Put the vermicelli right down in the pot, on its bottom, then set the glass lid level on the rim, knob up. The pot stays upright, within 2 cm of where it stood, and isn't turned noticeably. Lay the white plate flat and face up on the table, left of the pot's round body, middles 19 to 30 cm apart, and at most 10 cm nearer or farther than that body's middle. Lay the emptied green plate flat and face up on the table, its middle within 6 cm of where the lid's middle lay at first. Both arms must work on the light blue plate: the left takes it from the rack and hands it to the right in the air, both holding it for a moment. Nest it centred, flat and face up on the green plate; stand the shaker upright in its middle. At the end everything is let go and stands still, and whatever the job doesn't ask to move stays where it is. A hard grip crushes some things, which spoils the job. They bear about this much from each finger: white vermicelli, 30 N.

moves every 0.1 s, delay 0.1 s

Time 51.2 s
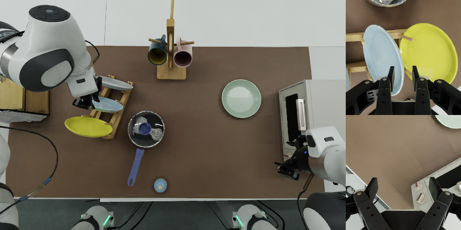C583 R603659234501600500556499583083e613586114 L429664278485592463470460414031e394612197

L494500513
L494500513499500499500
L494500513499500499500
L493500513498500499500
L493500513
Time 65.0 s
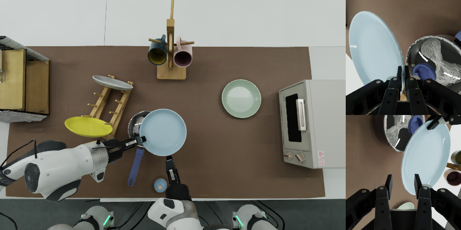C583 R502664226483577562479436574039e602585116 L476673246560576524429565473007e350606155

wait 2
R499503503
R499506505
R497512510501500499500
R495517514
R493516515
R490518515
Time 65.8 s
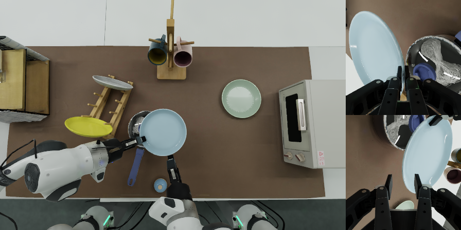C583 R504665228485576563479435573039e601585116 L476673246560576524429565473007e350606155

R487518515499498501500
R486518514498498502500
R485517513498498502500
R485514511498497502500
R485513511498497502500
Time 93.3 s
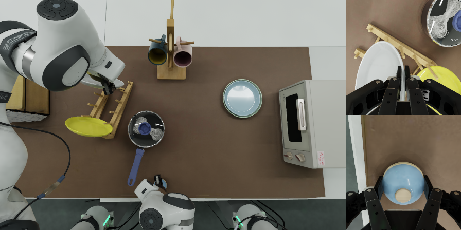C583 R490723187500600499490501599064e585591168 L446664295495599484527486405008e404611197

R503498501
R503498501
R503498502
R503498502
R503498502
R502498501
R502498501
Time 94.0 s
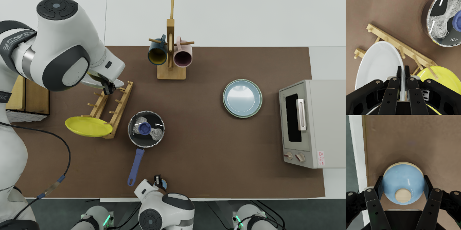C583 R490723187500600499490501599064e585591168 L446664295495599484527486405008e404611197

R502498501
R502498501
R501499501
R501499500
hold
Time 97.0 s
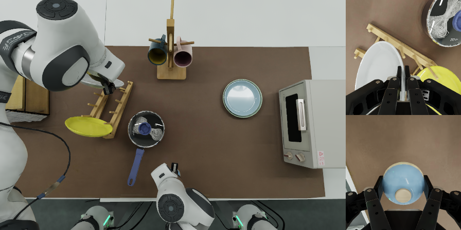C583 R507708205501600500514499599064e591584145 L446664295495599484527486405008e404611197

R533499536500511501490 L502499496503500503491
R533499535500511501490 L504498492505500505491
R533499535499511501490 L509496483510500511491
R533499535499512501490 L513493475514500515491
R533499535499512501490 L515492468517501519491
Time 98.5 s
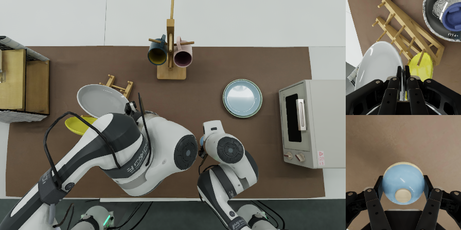C583 R546705243501600502560497580064e596583151 L462657266442576529518547413008e416589163

R528510543497512501490 L508482459516507513491
R529510543496512501490 L501481458513510509491
R530511543496512501490 L496480458511512506491
R531511543496512501490 L490480456507515501491
R531511543496512501490 L485479454503518498491
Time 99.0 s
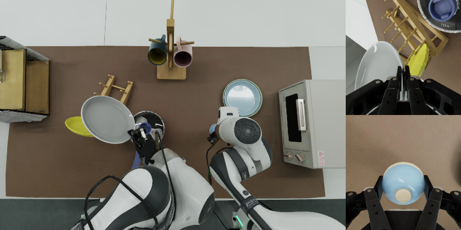C583 R557705256501600503572497569064e600584158 L467654251437563546502560420008e419586144

R532511543496512501490 L479477455499520494491
R532511543497512500490 L476476455497521490491e461516393
R533512543497512500490 L477478456495522487491
R533512543497512500490 L479483458493523485491
R534513543496512500490 L482487459492524484491
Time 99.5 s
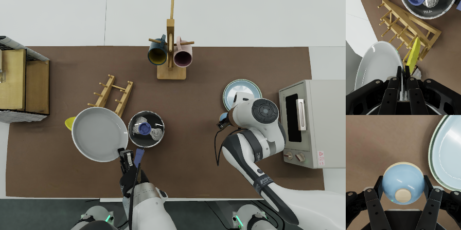C583 R569704270501600503583498556064e604587167 L459649235453569555488557419008e412588110

R535514543496512500490 L485489459491525484491
R536514544496512500490 L487490459491525483491
R537515544497512501490 L489489458491525483491
R537516544497512500490 L490489458491525482491
R538517544497512500490 L490489458491526482491
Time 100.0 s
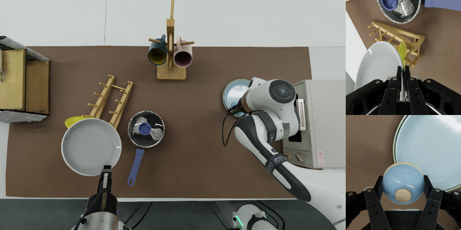C583 R581704283500600502591499542064e608590176 L450647222479582554475549416008e389598092

R535521541496511500490 L488491459490526482491
R532526538496510500490 L486492459489525482491
R525532530496507499490 L484495460488525482491
R519537522497505499490 L483496461487524482491
R513540515497503499490 L481499464486524481491
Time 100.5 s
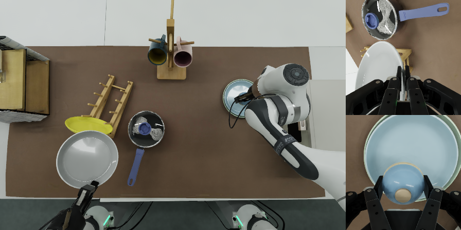C583 R591706294500600502596500529064e612595184 L441647209506590543462542418008e367611086

R509540511 L480501466486524481491
R507538511 L479503468485523481491
R507536511 L478505470485522481491
R507530510 L477507473485521481491
R507525510 L476508476485521481491
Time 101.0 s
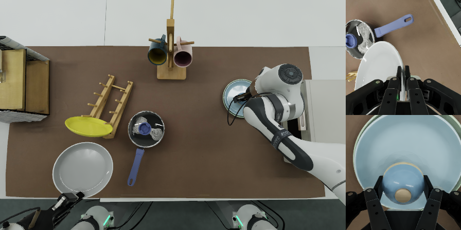C583 R592713295500600500596501527064e614598188 L428651199529594519449532420008e354624086

R507521509 L477510481486520481491
R507520509 L477511485487519481491
R507519509 L478514491490517482491
R507519509 L477516497492516483491
R505518508 L478520505496513484491
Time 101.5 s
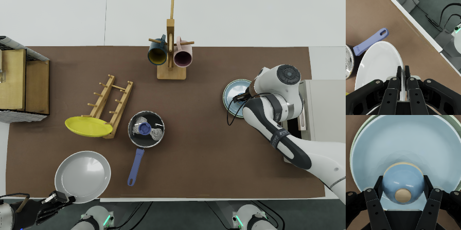C583 R592715295500600500596500527064e614599189 L417661192546589494438527426008e347631087

R503515507 L480523510499512485491
R501509505499500500524 L484526515502509486491
R500502502500500500524 L488528517503508486491e485515510
R500498501500500500524 L492530521505506487491e486514509
R500499499500500500516 L495532524506505487491
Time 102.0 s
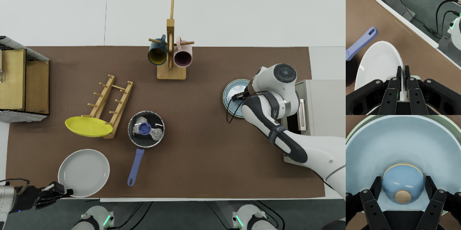C583 R593719298501600499596500527078e615602193 L408674195556581485434533432008e343635089

R500498498 L495534526507504488491
R500499498 L494535526507503488491
R500499498 L494535527506503488491
R500499498 L493536528506503489491
R500499498 L493536529506503489491
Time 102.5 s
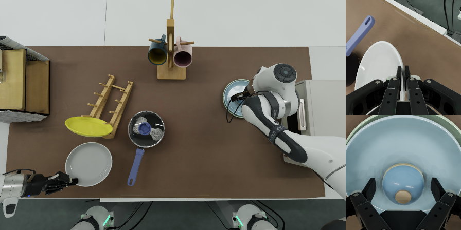C583 R593719298501600499596500527087e615602193 L405689201565575488436545438008e340639091

R500499498 L491537529506503490491
R500499498 L490538529505503490491
R500499498 L487538528504503491491
R500499498 L488528523503502493491
R500499498 L489524520502501495491
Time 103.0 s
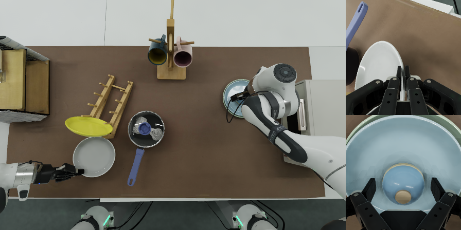C583 R593719298501600499596500527087e615602193 L403703207573568491440556444008e335644095

R500499498 L490522518502500497491
R500499498 L491524517
R500499498 L491525516
R500499498 L492520514
R501499498 L492518513
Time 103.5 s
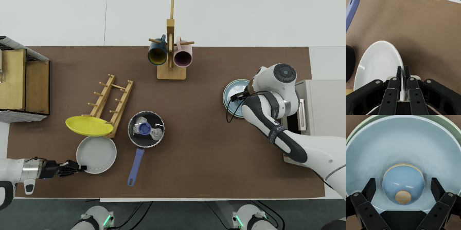C583 R593719298501600499596500527087e615602193 L402710209575566491441559445008e333647098

R501499498 L492517513
R501499498 L492517512
R500499498 L492517512
R500499498 L492517512
R501499498 L492517511
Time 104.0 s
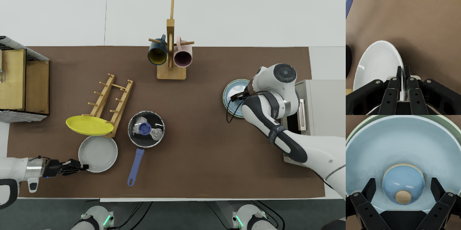C583 R593719298501600499596500527087e615602193 L402714210575566491441560445008e332648099

R500499498 L491517511
L491515511
L491512511
L491510511e495501511
L491509511e495500511
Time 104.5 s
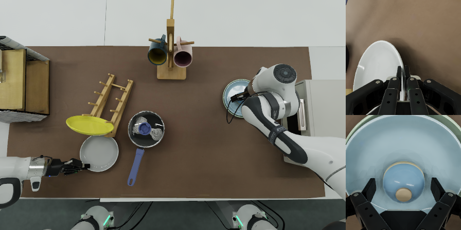C583 R593719297501600499596499527087e615602192 L403717210575566491441560445008e331648100

L491508510
L493507509
L494505508
L496503505
L498501503
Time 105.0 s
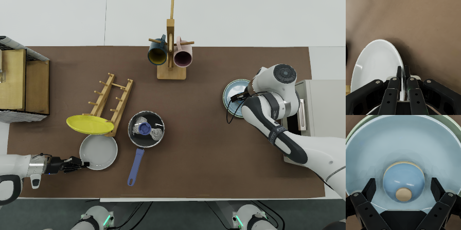C583 R593719297501600499596499527087e615602192 L401719212575565491442560445008e330649102

hold
hold
L500499498
L501499497
L501499497
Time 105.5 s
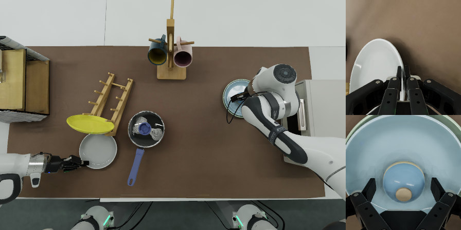C583 R593719297501600499596499527087e615602192 L400719213575566492442560445008e330648103

R500495500 L501499497500500500514
R500491501 L501499497500500500509
R500481500 L501499497500500500509
R500472500 L501499497
R499465500 L501499497
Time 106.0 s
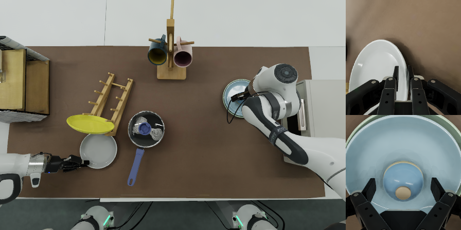C583 R593717298501600500596499527087e614601191 L400719213575566492442560445017e330648103

R498461501 L501499497
R496461507 L498496495
R495463513498498502500 L496493493
R494467521498498502500 L490485489
R493471527498498503500 L486479484
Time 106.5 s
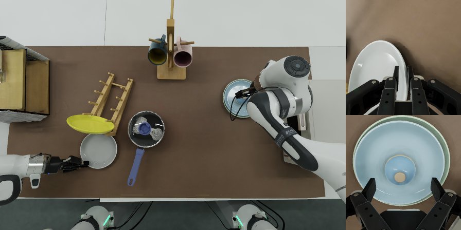C583 R594704299503600501597496526087e613598188 L399719212575566492442559445017e331648101

R492480526498498503500 L483472482500501499540
R490489524497498503500 L485469482500501497540
R491499519497497504500 L491474486500501497540
R492504514497497503500 L495476490501501496540
R494506511497497503500 L498477492501502496540e504507490
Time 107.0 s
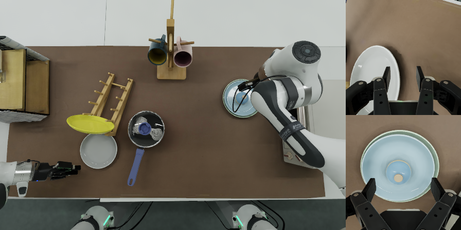C583 R593695305503600502597496526087e613599190 L393712206573568492440557444051e336646094

R495505508497498503500 L500477494501502496530
R495504507498498502500 L500477495501502496517
R495503506498498502500 L500478496501501495500
R495503506498498502500 L500480497501501495500
R496502506 L500480497501501495500
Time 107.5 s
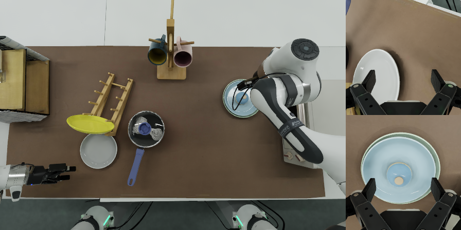C583 R593696306502600500596498527087e613601192 L391708204572569491439557444087e338644091

R498501504 L500480498501501495500
R500500502 L500479498501501495500
R500499500 L500481499501501494500
R501498499 L501483500501501494500
R501498498 L501485501501501494500
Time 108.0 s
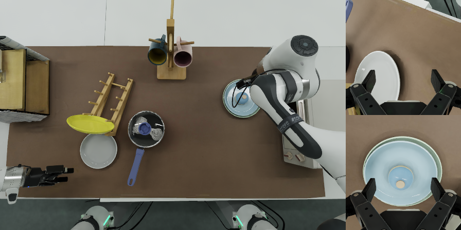C583 R592697308501600499596500528087e613603194 L390706203572569491439556444087e339644089

R501499498 L502486501502501495500
R501499498 L502486501502501495500
R501499498 L502486501502501495500
R501499498 L501488502502501495500
R501499498 L501491502501501496500
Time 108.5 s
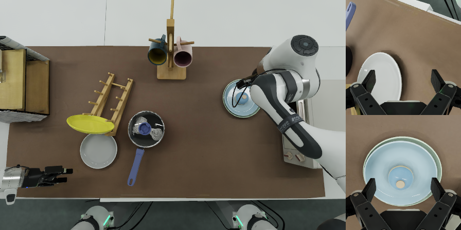C583 R592697308501600499596500528087e613603194 L390704202573567491440558444087e339645089

R501499498 L501495502
R501499498 L501498501
R500499498 L502500501
R500499498 L501502501
R500499498 L501502501
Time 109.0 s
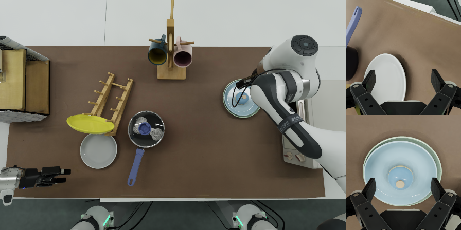C583 R592697308501600499596500528087e613603194 L390701203575565492442561446087e338648089

R501499498 L501503501
R501499498 L500503501
R501499498 L500503501
R500500498 L499502501
R500501498 L499502500
